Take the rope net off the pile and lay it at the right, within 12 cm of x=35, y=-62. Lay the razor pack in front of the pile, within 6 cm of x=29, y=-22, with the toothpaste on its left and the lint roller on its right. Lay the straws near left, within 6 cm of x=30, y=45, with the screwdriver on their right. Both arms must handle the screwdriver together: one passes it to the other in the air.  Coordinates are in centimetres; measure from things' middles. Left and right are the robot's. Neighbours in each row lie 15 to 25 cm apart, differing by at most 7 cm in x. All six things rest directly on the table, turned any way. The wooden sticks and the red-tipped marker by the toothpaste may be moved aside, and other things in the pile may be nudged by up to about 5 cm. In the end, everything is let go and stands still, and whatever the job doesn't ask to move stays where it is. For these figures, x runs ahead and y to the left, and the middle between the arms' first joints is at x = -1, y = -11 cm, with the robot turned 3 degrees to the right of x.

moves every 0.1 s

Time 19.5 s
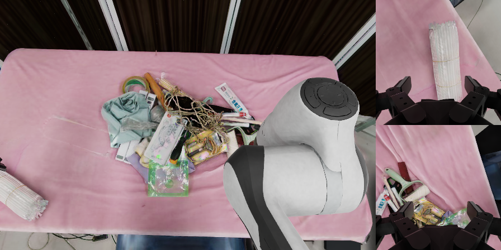C569 R544653285501600500456501410085e553547174 L364677274506600494439499420085e422548202

R471519532498512502500 L511490509491510499493
R470520534498514502500 L512490509491511498493
R467521539499516501500 L516490510489513497493
R474518532499512501500 L510492508491510499500
R474519534499512501495 L511493510491511499500
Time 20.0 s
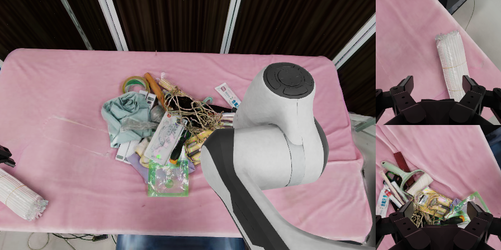C569 R534658295499600500443500418085e553547187 L371673277510599487430497429078e423548203

R474520536499513500495 L511494510490512498500
R472522540499515499495 L514493510488514498500
R477519533499511499500 L508496510490510499500
R474521534499511499500 L508497512490511499494
R473521536499512499500 L508498512489512499494
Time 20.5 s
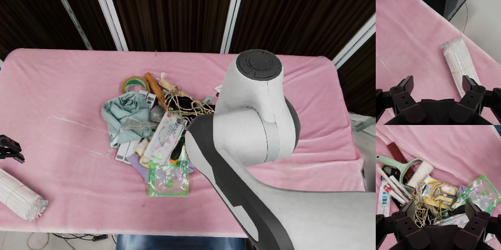C569 R526663304499600500431499427080e553549200 L379669280513597479420497440075e425548204

R470522539500515499500 L511498514487513498494
R475519533500511499500 L506501513489510500500
R473521534499511499500 L506501515489511500500
R473522536499513499500 L507501514488512499500
R469523540500515499500 L510499515487513498500
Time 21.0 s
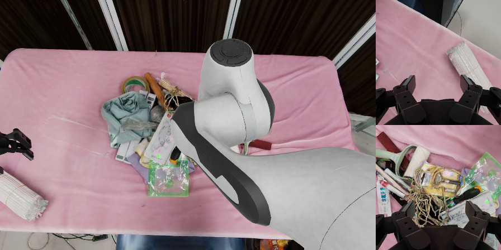C569 R517669314500600500421500439080e552553213 L387666283514594469412497452072e425548208

R475519533500511499500 L505500513489510500500
R474521535500511499500 L506500515489511500494
R474522537500513499500 L508499515489512499494
R472523541500515499500 L511498516488514498494
R478520533500511499500 L506500515490510500500
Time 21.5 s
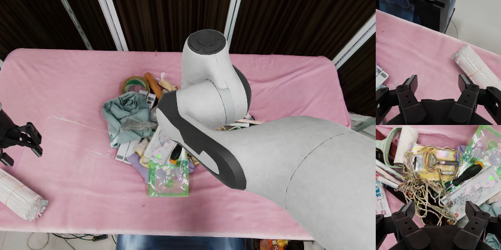C569 R507674324499600501412499452080e550559225 L394662287513590459406498466066e425550214

R477522534499512498500 L507500516490510500500
R476522536499513498500 L508500516489511500500
R473522538499514497500 L510498516488513499500
R478519533499511497500 L506500515490511500500
R479519531499510497495 L504501515490510501494
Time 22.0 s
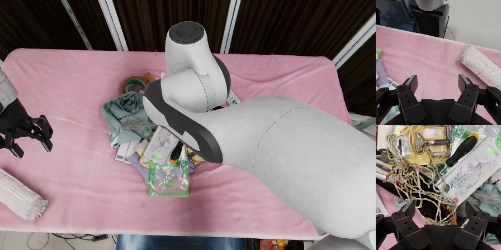C569 R498679334499600500407499464080e546568235 L401659291512586451402501478066e426551219

R483518529500510498495 L501503514491508501494
R485516527500510498500 L500503512491508501494
R487515524500509497500 L498503512492507502500
R489513521500507497500 L497503511493506503500
R490512519500506497500 L495504509494504503500
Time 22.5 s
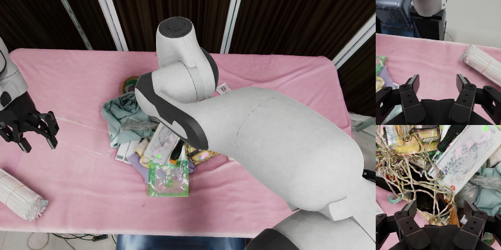C569 R493683340499600500404499474075e542574241 L405658293510584446401503486060e427553223

R492511516500505497500 L492505507494503504500
R493510515500505497500 L490506506495502504500
R494510514500504497500e484516508 L490507505495502504500
R494509514500504497500e483516508 L490507505495502504500
R494509512500504498500 L490507505495502505500
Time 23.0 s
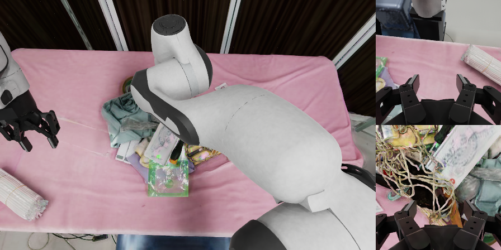C569 R491685344501600501403501477075e540578243 L405658293510583446401504487060e427553224

R492508509499504499500 L490507505495501505500
R494507506499503500500 L490507506496501505500
R496506505499503500500 L490507506496501505500
R497505504499503500500 L490507506496501505500
R497505503 L490507506496501505500
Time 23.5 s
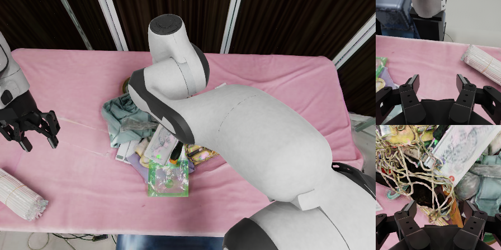C569 R491685345502600501402502478075e538579243 L405658293510583445401503487060e427553224

R496505503 L490507506496501505500
R496505503 L492506505496501504500
R496505503 L495505504496500503500
R496505503 L497503503498499502500
R496505503 L498500501
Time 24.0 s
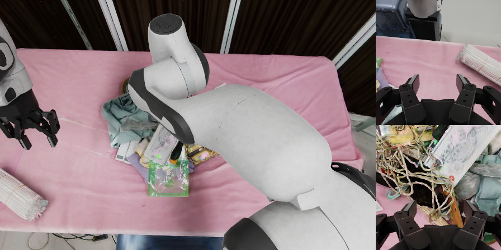C569 R490685345502600501402502479075e538579243 L403660295507582443401501489060e426555228

R496505503 L498498499
R497504502 L498497498
R498503502 L498498498
R500501501 L498498498
L498498498
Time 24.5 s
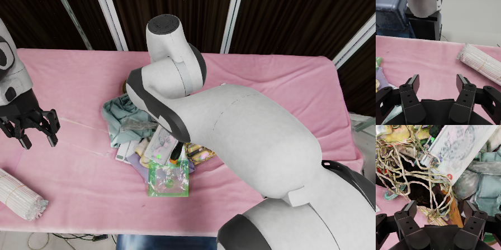C569 R489687346502600500402502480075e537581245 L403660295507582443401501489060e426555228

R502498499 L498498498
R501498499 L498498498
R501498499 L499498498
R501498499 L500498498
R501498499 L501498499
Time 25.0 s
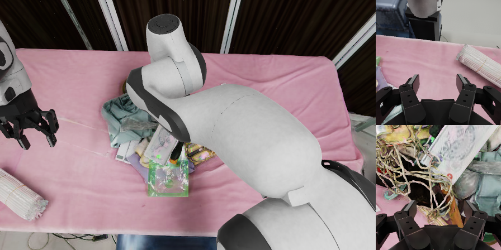C569 R489687346502600500402502480075e537581245 L402660295507581442401500488060e426555228

R501498498 L501499499
R501498498
R501499498
R502499498
R502498498
R496504504500498500500
R491510509
R491518509
R493524508
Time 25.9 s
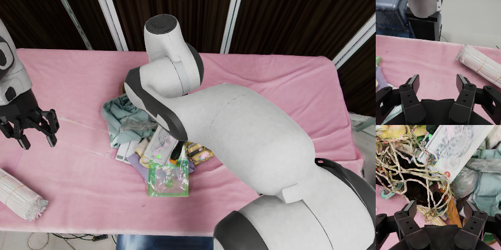C569 R487689347501600500402501480075e536584246 L402660295507581442401499488060e426555228

R497528506
R500529506
R501527506
R501526506e490513504
R500517505502498500500e491508501
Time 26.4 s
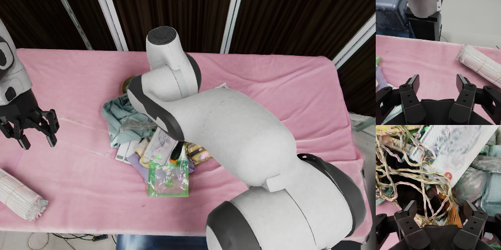C569 R487700348502600498402501481075e534590249 L402660295507581442401499488060e426555228

R499509505502497500500
R498502504502496501500
R499498504502496502500
R501498504502497502460
R502499504501497502460
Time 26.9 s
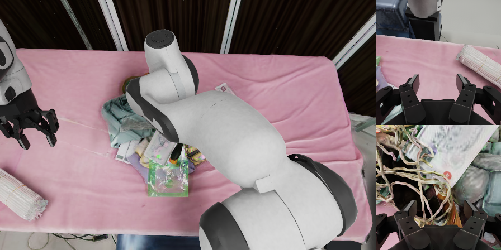C569 R487701348502600499402502481068e532591249 L402659295507582443401499488060e426555228

R502499503501497501460
R502499503501497501460
R501500501501496501460
R502501501501496501466
R502501501501496501479
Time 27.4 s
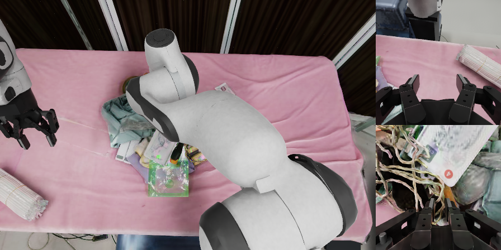C569 R486701348502600500402502481016e532591249 L402659295507582443401499488060e426555228

R502501501501497501484
R502501501501497501485
R502501501501497501485
R502501501501497501485
R502501501501497501490
R502501501501497501490
R502501501500497501490
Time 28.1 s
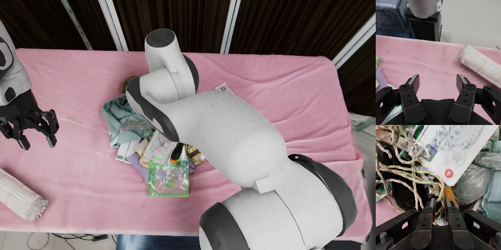C569 R486701349502600500402502479015e532591249 L402659295507581442401499488060e426555227

R502501500
R502492499
R502483499
R502472499
R502461499
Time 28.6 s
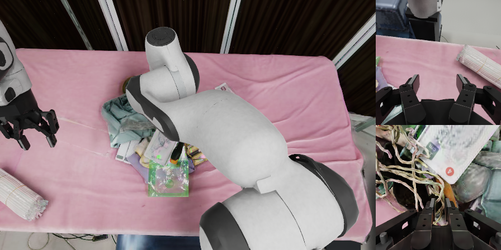C569 R486699350501600501403501477015e532590248 L402659295507581442401499488060e426555227

R502458497
R503458494
R503469493e500483489
R503480493e499487491
R504489493
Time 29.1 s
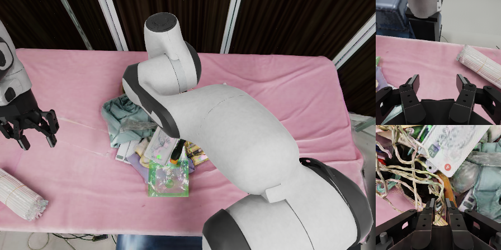C569 R486689351500600501403500477015e533586246 L402659295507581442401499488060e426555227

R503493492
R502494492
R501494492
R502494492
R502494492
R502494492
R502494492
R502494492
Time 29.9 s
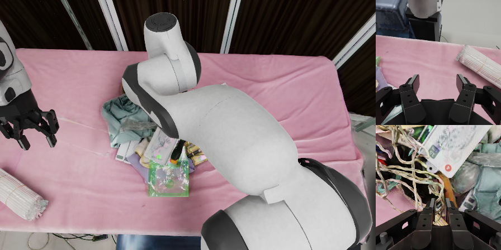C569 R487689350500600501403501477015e532586246 L402659295507581442401499488060e426555227

R502493493
R501493495
R501494496
R501496497500501500492
R502498497
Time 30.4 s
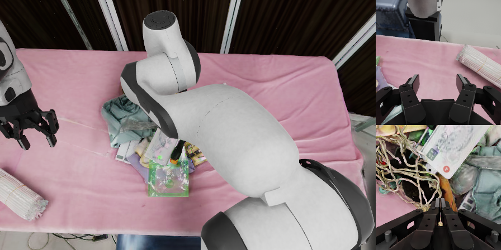C569 R486688349501600500403501477001e532585246 L402659295507582443401499488060e426555227

R502499497
R500500500
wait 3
R504502502500500500540
R507504503500499500540
R511506505500499500540
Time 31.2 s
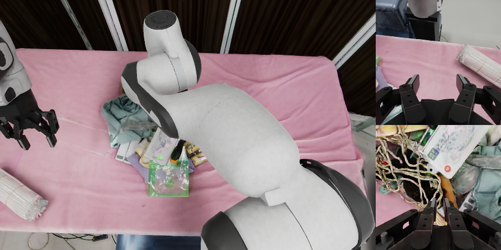C569 R487688350501600500403501477019e532585246 L402659295507582443401499488060e426555227

R513508506500499500540
R513511506500499500540
R512514506500499500540
R509519506500499501534
R506524506500499501522
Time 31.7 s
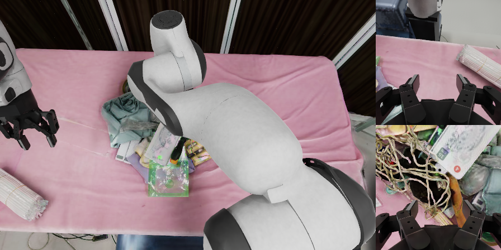C569 R492689351502600499403502477076e533586246 L402659295507582443401499488060e426555227

R503527506501499501511
R501529506
R500528505
R500525505
R500521505
